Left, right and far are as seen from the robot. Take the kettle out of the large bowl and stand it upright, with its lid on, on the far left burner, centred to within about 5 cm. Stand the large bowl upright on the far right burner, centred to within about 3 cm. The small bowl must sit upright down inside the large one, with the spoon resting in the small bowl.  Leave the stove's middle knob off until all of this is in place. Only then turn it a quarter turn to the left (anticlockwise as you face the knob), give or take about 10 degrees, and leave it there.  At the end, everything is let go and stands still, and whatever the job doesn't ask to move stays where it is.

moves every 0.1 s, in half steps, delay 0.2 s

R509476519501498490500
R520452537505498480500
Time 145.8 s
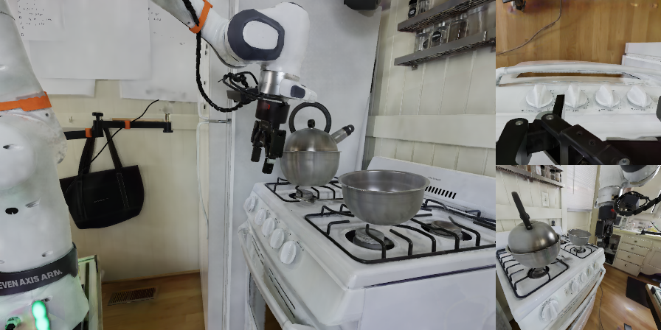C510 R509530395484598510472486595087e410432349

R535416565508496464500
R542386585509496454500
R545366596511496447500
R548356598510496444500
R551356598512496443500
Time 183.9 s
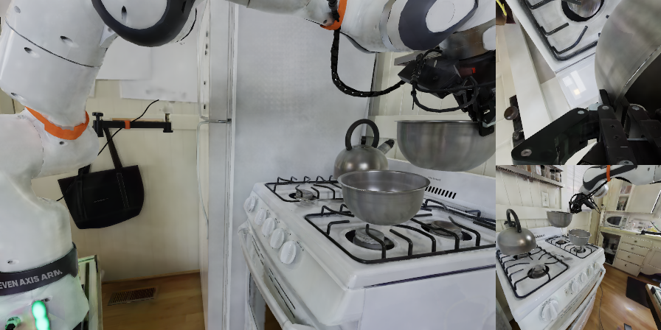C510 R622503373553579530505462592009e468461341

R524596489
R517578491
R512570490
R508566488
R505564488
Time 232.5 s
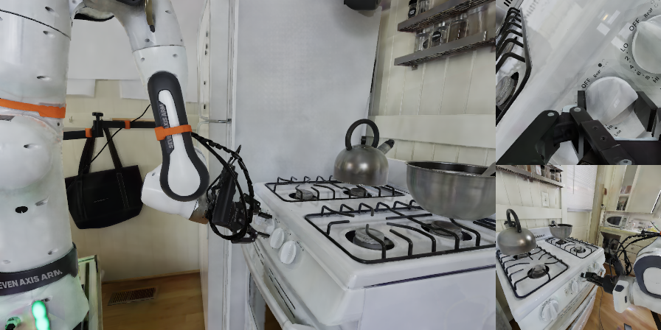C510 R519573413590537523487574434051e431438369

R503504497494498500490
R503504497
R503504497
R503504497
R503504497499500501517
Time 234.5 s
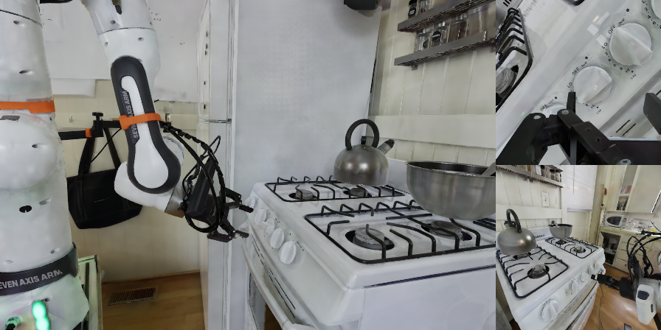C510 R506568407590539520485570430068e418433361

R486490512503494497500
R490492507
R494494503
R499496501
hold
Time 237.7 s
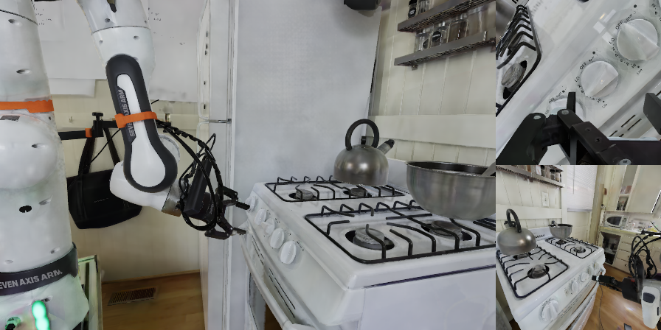C510 R504567408590537523488571431068e416433361

done
